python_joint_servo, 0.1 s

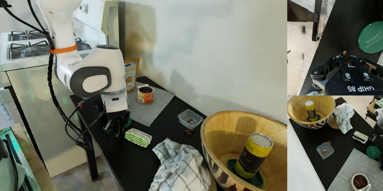R joints 16 18 -18 -159 3 177 69, 371 -52 14, 1 -8 -100, 97 25 -1, 14. Camera 95 -437 502, 61 58 -54, 71 -70 5
arm.servo_j([0.271, 0.313, -0.322, -2.773, 0.053, 3.093, 1.212])
arm.gripper.move(0.014)

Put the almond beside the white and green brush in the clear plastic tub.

arm.servo_j([0.249, 0.300, -0.299, -2.783, 0.061, 3.098, 1.196])
arm.gripper.move(0.000)
